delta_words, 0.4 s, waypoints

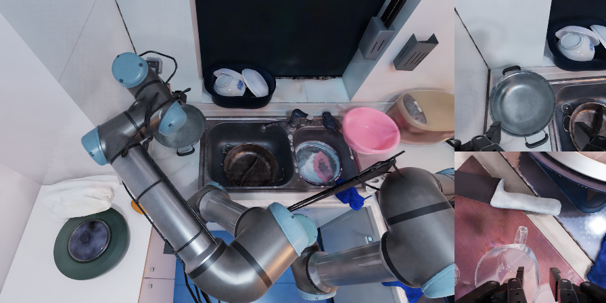R 854 938 166, 6 100 5, -64 8 -76, 35. L -199 638 551, 4 88 47, 100 -1 -7, 88. Camera 1004, 1 87 48, 100 -1 0

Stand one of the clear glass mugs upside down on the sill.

R left 1 down 17 away 1 tipaway 0 open 1
